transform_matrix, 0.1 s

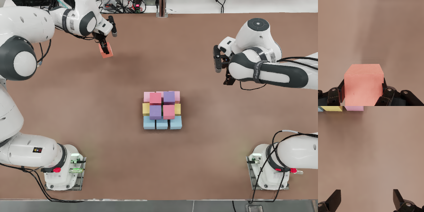R 385 -299 193, 0 0 -100, 100 1 0, 86. L 619 347 104, -1 -2 -100, -96 -29 2, 57. Camera -93 29 1035, 35 0 -94, 0 -100 0
right matrix: -0.014 1.000 0.003 0.385 1.000 0.014 0.003 -0.299 0.003 0.004 -1.000 0.193; gripper: 0.086
left matrix: 0.289 -0.957 -0.014 0.619 -0.957 -0.289 -0.018 0.347 0.013 0.018 -1.000 0.104; gripper: 0.057

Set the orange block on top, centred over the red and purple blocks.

right matrix: -0.014 1.000 0.004 0.385 1.000 0.014 0.003 -0.299 0.003 0.005 -1.000 0.193
left matrix: 0.314 -0.949 -0.004 0.613 -0.949 -0.314 -0.001 0.347 0.000 0.004 -1.000 0.106; gripper: 0.017
